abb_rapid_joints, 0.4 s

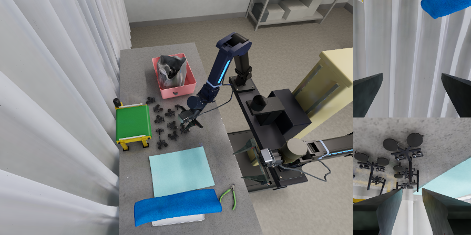R joints 27 121 45 26 -1 0, 384 -62 74, 58 30 -76, -45 89 1, 30. L joints -1 4 0 -2 0 -5, 247 251 290, 99 -1 -10, 0 100 -9, 86. Camera 514 405 934, -10 -53 -84, -98 19 0
T_ROB_R: MoveAbsJ [26.7,121.0,45.0,26.3,-0.6,0.1], vmax, fine, tool0;
T_ROB_R: g_MoveTo 29.5;
T_ROB_L: MoveAbsJ [-1.0,4.0,0.0,-2.0,-0.5,-5.1], vmax, fine, tool0;
T_ROB_L: g_MoveTo 85.6;

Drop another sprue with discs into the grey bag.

T_ROB_R: MoveAbsJ [26.9,121.4,45.0,26.2,0.5,0.9], vmax, fine, tool0;
T_ROB_R: g_MoveTo 30.6;
